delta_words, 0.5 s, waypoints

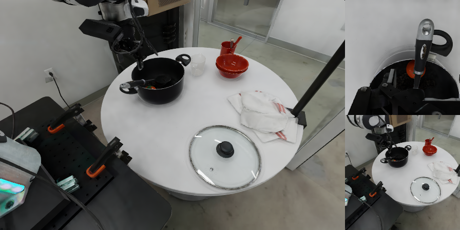R -164 348 542, 0 100 0, -85 0 53, 87. Camera 563, -3 76 65, 100 4 0

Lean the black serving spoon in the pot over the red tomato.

done
